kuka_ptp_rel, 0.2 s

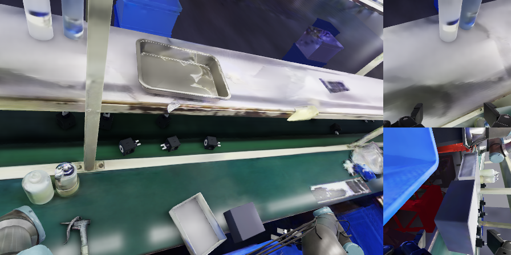R joints -154 -142 -65 -125 127 -73, 267 -773 62, 22 91 -36, 8 35 93, 87. L joints -45 -62 -84 -105 69 -137, 376 360 564, 47 -3 -88, -2 -100 3, 88. Camera -3 -12 949, 62 -26 -74, 6 -92 38

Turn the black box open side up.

R: PTP_REL {A1 0.70, A2 -1.64, A3 -0.91, A4 -3.48, A5 1.69, A6 -3.70}
R: GRIP(87.4)
L: GRIP(87.6)
